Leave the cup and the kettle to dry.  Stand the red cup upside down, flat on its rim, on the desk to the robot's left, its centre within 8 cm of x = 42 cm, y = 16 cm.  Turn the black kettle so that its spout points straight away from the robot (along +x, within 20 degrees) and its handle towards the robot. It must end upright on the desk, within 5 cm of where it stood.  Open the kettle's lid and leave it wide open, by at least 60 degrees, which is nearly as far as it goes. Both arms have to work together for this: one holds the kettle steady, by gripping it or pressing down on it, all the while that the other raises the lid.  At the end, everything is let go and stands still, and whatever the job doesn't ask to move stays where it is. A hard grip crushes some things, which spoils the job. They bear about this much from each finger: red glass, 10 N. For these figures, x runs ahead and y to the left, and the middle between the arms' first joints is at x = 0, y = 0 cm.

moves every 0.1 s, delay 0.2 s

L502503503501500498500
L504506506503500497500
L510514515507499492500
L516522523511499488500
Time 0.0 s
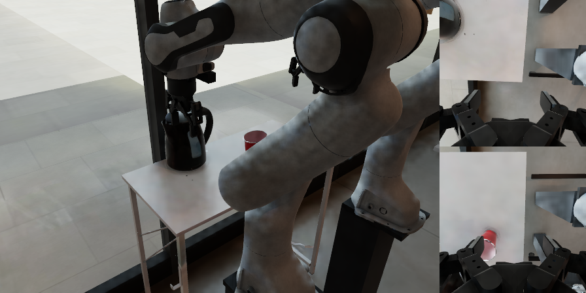C530 R573611543499600498561500421085e646528449 L473612466499600501562501422085e547527374

L521532529513499484500
L523538531514500482500
L519534525511500485500
L519534526511500485500
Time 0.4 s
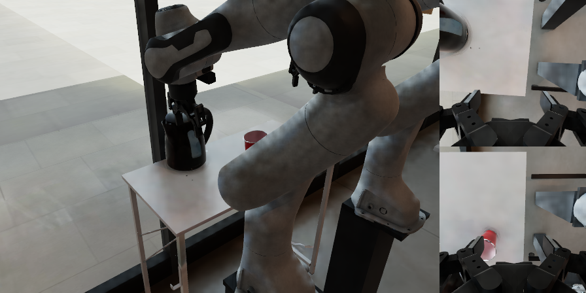C530 R573611543499600498561500421085e646528449 L478617474511598514564503423085e543526375

L521533528513500484500
L519528525511500486500
L519531525511500486500
L520532527512499485500
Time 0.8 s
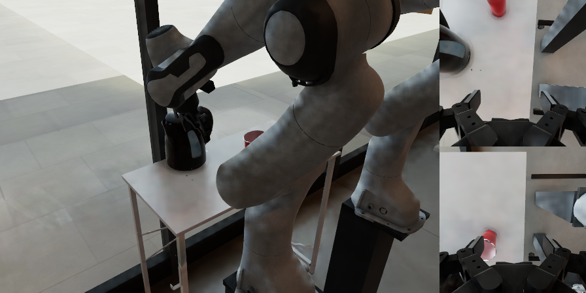C530 R573611543499600498561500421085e646528449 L483625482526593526565503424085e536524378

L517528523511500487500
L518532524511500486500
L519533527512499485500
L516529523510499488500
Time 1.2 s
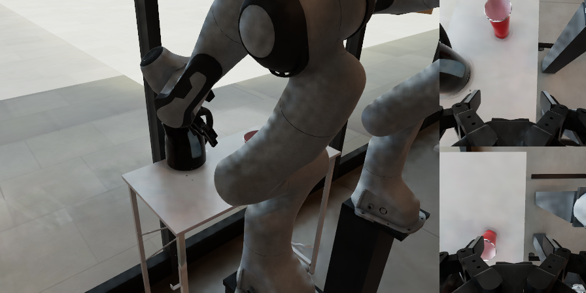C530 R573611543499600498561500421085e646528449 L488632489538585538566503425085e528522383

L516533524510499488500
L517534526511499487500
L513529524509500489500
L513531526509500488500
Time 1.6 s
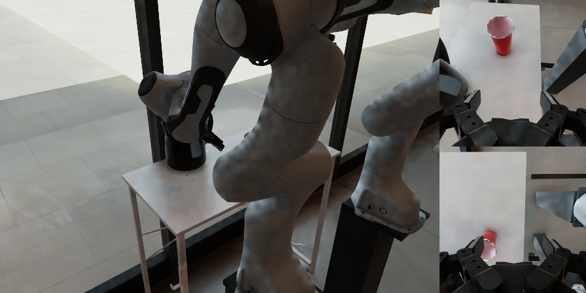C530 R573611543499600498561500421085e646528449 L494639496549572549568504427085e520520393

L514531531511500486500
L512527528510500488500
L512532529510500488500
L513534531511500487500
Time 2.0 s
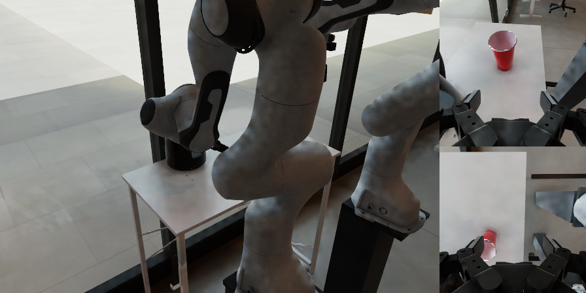C530 R573611543499600498561500421085e646528449 L500646503557558558570503428085e515521407

L511529527510500489500
L512533528511500488500
L513535531512500486500
L511530528510500488500
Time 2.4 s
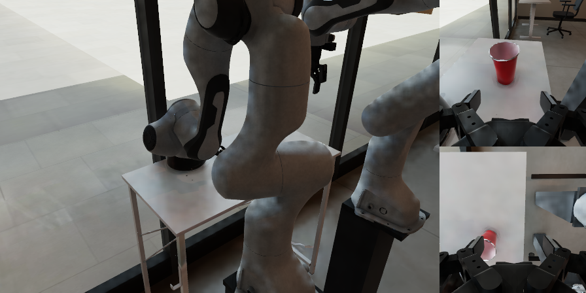C530 R573611543499600498561500421085e646528449 L504653510563544564571501429085e511525426

L512535528510500489500
L512536529511499488500
L510529525510499490500
L509530522507499492500
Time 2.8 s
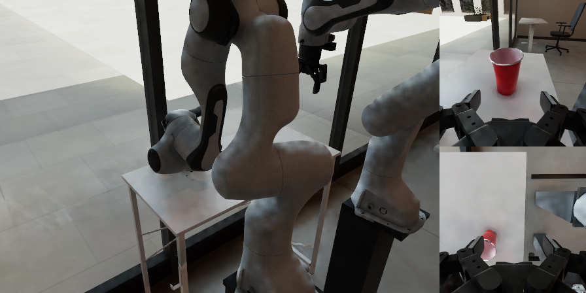C530 R573611543499600498561500421085e646528449 L509659518568528568571500430085e508534443

L508528519505499495500
L507524518505499496500
L505517514504499497500
L504515512503499498500
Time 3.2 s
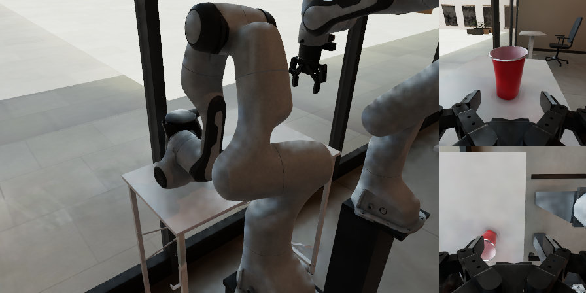C530 R573611543499600498561500421085e646528449 L513667523569520569571499430085e505542454

L503514510503499498500
L503513509503499499500
L503512509502499499500
L502513508
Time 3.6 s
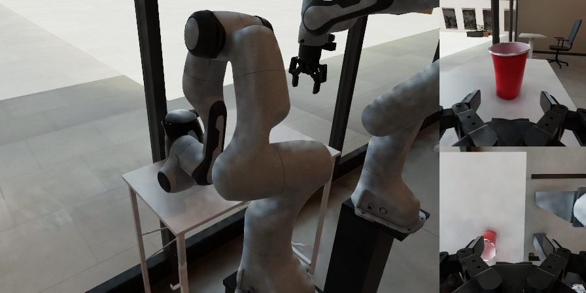C530 R573611543499600498561500421085e646528449 L515671525570518569571499429085e504546458

L501510507
L501511506
L502511507
L502510506
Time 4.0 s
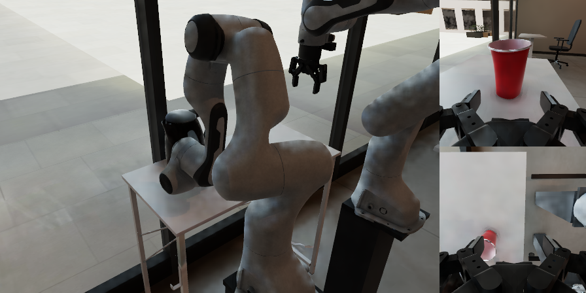C530 R573611543499600498561500421085e646528449 L516673526570518569571499429085e504548459

L501509505
L500507504
L499506503
L499505503
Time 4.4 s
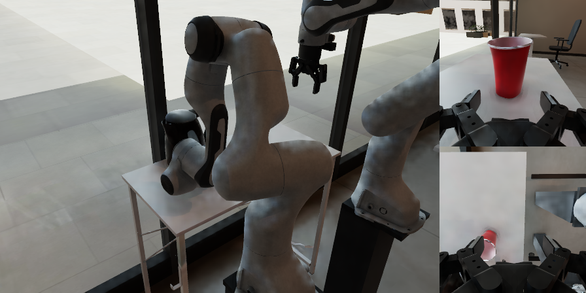C530 R573611543499600498561500421085e646528449 L516674527570518569571499429085e504549460

L499505503
L499504503
L499503502
L499502501
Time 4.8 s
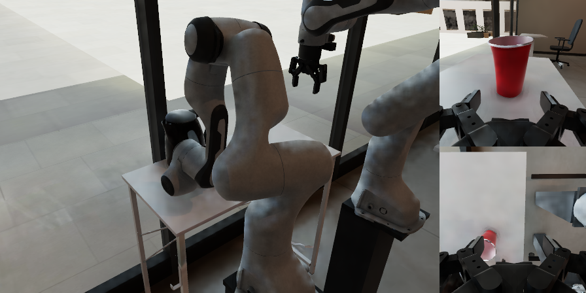C530 R573611543499600498561500421085e646528449 L516675527569517570571499430085e504550461

hold
hold
L501498500
L501498500
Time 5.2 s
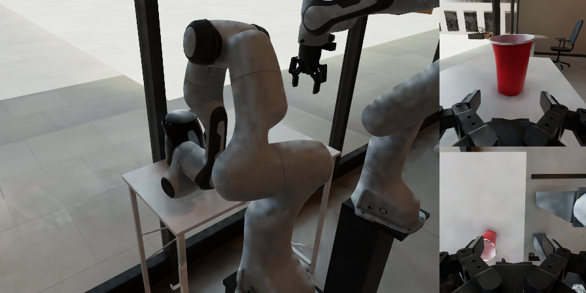C530 R573611543499600498561500421085e646528449 L516676528569516570571499430085e503551462

L501498500
hold
hold
hold
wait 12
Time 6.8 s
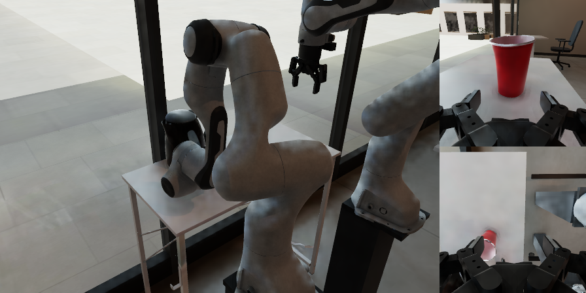C530 R573611543499600498561500421085e646528449 L516675528569516570571500430085e503551462

L504501502
L507502505
L515505514
L521508521
L526510527
L528511531
L519511524
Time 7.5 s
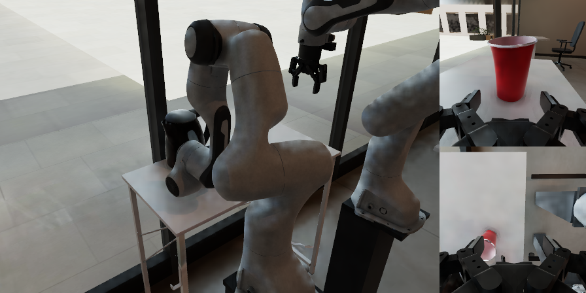C530 R573611543499600498561500421085e646528449 L521675532568515571572500431085e505551462

L515511522
L512512520
L507513516
L509513516
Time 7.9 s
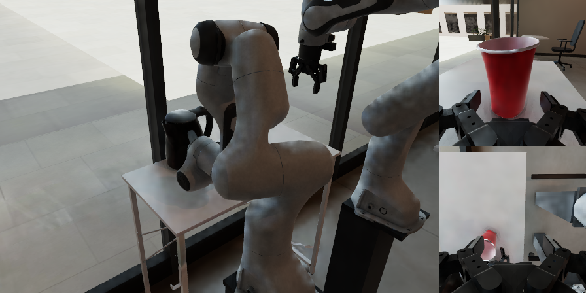C530 R573611543499600498561500421085e646528449 L528675538569516571572501430085e508551463

L509513516
L508513516
L508513515
L508513514
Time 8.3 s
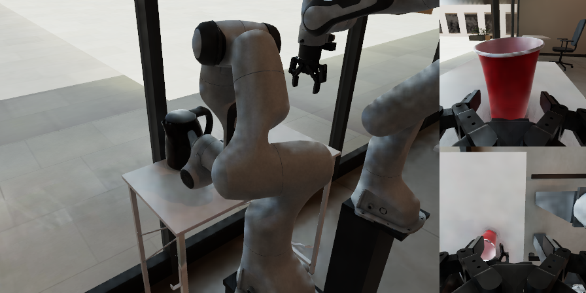C530 R573611543499600498561500421085e646528449 L530675541569516571572501430085e509552464

L507513514
L507513514
L505512512
L504512511
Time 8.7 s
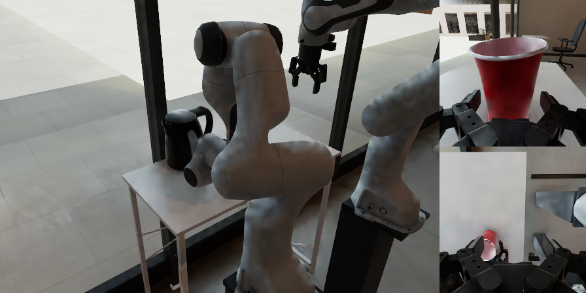C530 R573611543499600498561500421085e646528449 L533675543569516571572501430085e510552464

L504512511
L503512510
L502512509
L501512508
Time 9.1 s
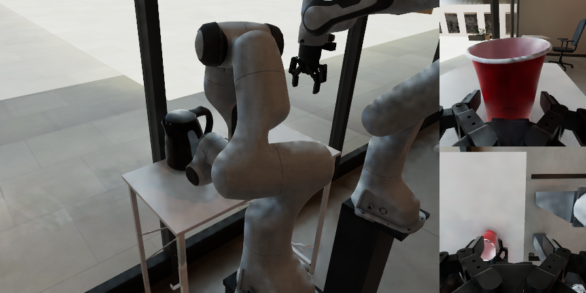C530 R573611543499600498561500421085e646528449 L534675545569516571572501430085e510553465

L501512507
L501511506
L501509504
L500505502
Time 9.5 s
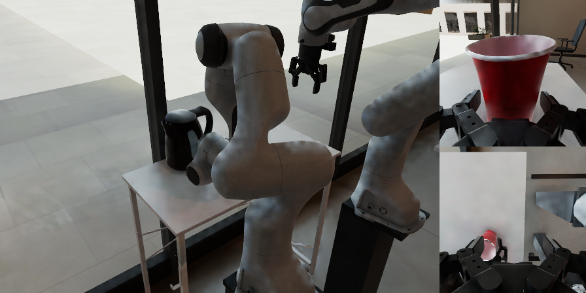C530 R573611543499600498561500421085e646528449 L534677546569516571572500430085e511554466

hold
L499498500
L499496499
L499496499
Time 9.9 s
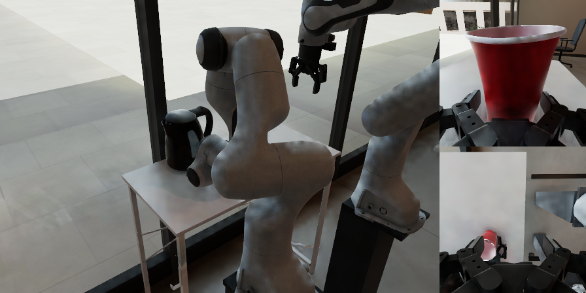C530 R573611543499600498561500421085e646528449 L534679547569517570571499430085e511556467

L499496498
L499496498
L499496498
L499496498
L500496498
L501496498
L501497498
L501498497
L501499497
L501499497
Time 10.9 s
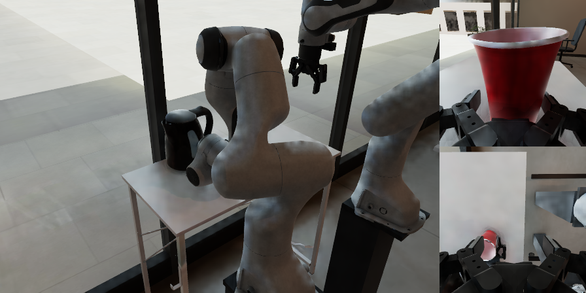C530 R573611543499600498561500421085e646528449 L534679547569516570572500430085e511556467

L501499498
hold
hold
hold
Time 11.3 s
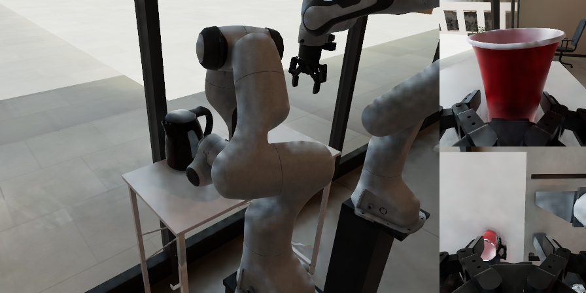C530 R573611543499600498561500421085e646528449 L534678547569517570572499430085e511555467

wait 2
L500501500501500500489
L500501500500500500489
L500501500500500500490
hold
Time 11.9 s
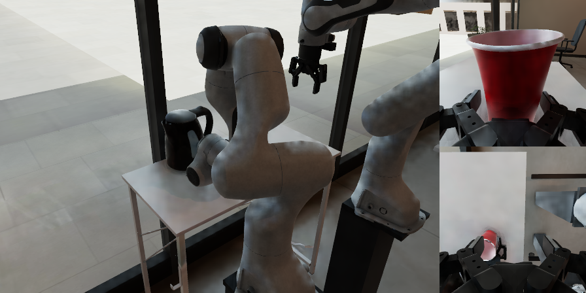C530 R573611543499600498561500421085e646528449 L534678547569516571572499430074e511555467

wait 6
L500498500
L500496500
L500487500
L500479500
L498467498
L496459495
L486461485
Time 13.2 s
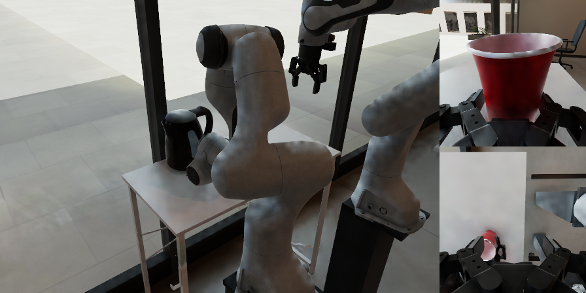C530 R573611543499600498561500421085e646528449 L534675547569515571572500430074e511552465

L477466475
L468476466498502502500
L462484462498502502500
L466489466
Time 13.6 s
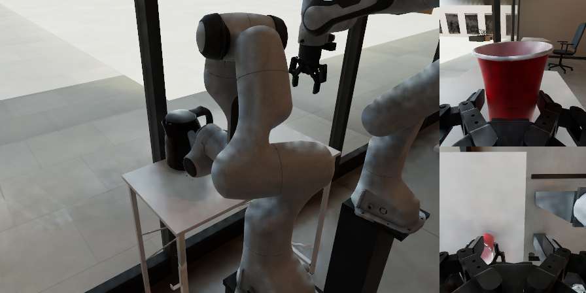C530 R573611543499600498561500421085e646528449 L530665543569516571572500430074e510546459

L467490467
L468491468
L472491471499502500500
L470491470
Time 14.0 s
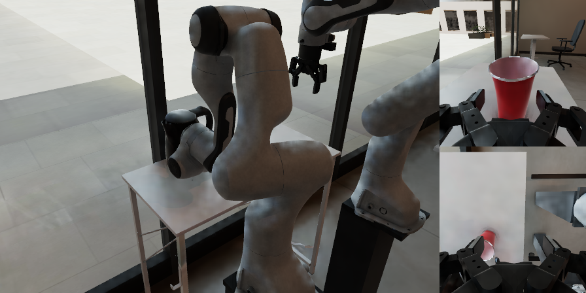C530 R573611543499600498561500421085e646528449 L519664534569518570571500430074e507542454

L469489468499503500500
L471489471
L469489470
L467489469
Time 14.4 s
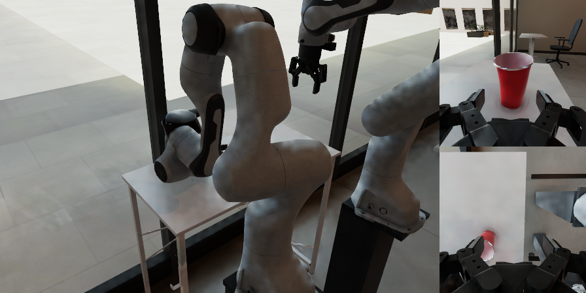C530 R573611543499600498561500421085e646528449 L509663525570519569570500429074e503541451

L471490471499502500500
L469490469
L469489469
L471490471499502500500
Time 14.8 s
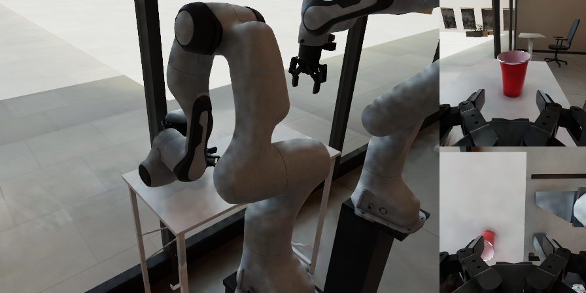C530 R573611543499600498561500421085e646528449 L500661517570520569570500429074e498540448

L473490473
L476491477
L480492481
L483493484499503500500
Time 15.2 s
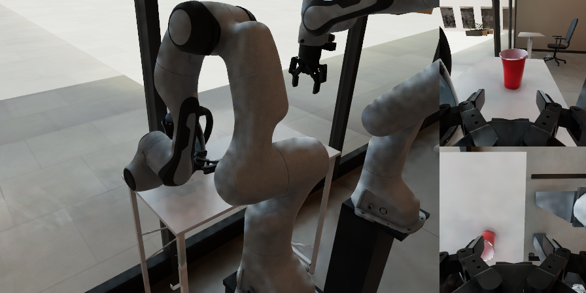C530 R573611543499600498561500421085e646528449 L492660509570520569570500429074e495539445

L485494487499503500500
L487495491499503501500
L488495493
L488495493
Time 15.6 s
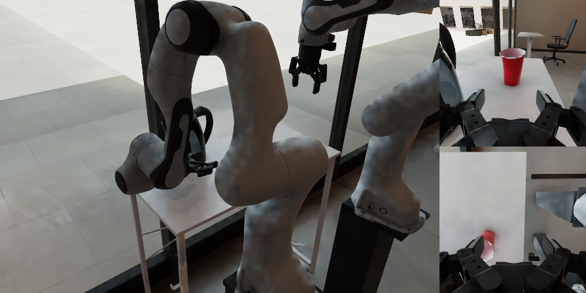C530 R573611543499600498561500421085e646528449 L488659505570520568570500428074e494539443

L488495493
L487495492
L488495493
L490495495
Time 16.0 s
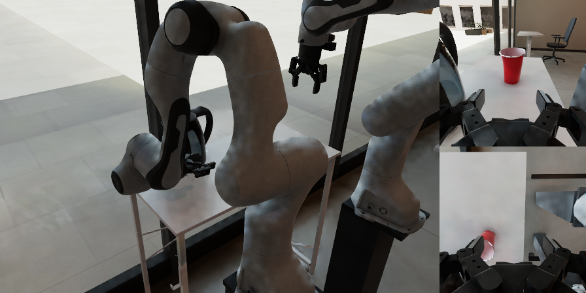C530 R573611543499600498561500421085e646528449 L486658503570521568569500428074e493539442

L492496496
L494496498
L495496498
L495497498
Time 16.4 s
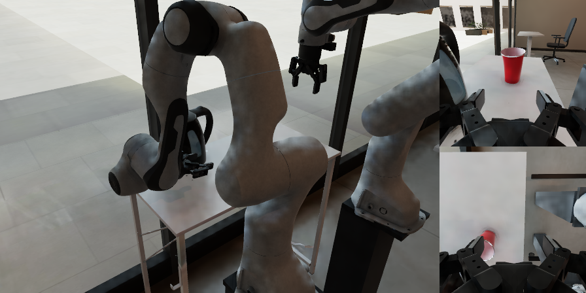C530 R573611543499600498561500421085e646528449 L485658502570521568570500428074e492539442

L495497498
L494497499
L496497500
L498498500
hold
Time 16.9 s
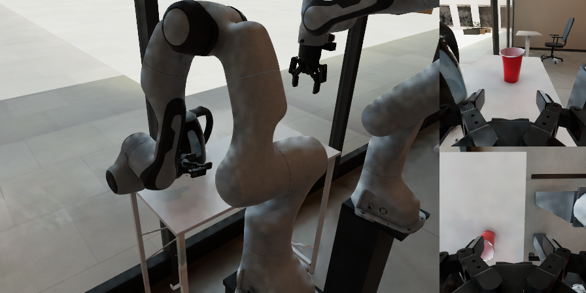C530 R573611543499600498561500421085e646528449 L483657502571521567568500427074e492539441

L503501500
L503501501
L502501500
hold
